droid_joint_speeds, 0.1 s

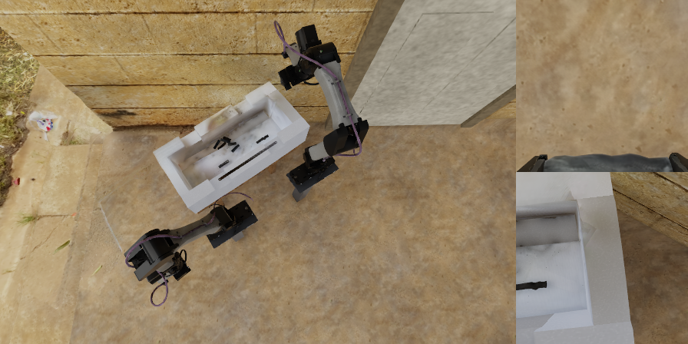R joints -13 74 89 -79 -4 -10, 270 -261 748, 45 -3 -89, -4 -100 1, 87. L joints 94 136 44 8 -4 -3, -32 498 287, -8 10 -99, 99 14 -6, 49. Camera -211 201 1585, 27 -17 -95, -54 -84 0

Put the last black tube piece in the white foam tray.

[0.00, 0.00, 0.00, 0.00, 0.00, 0.00, 0.02, -0.47, -0.98, -0.28, -0.75, -0.02, 0.23, 0.50]
